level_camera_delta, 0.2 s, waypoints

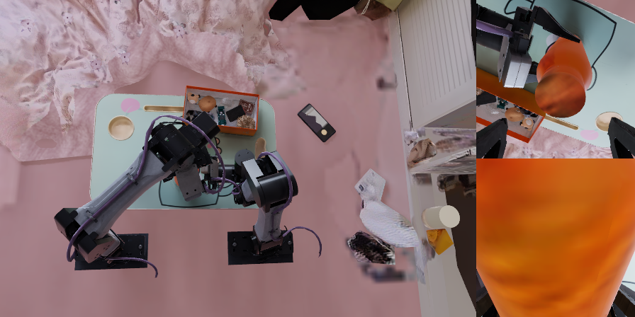R -12 1068 206, -100 10 0, -1 -5 100, 69. L -16 902 200, 8 99 8, -92 11 -38, 73. Camera 1164, 13 96 23, 99 -13 0

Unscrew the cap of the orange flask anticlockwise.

R502510500495502497459 L505527502492500508499
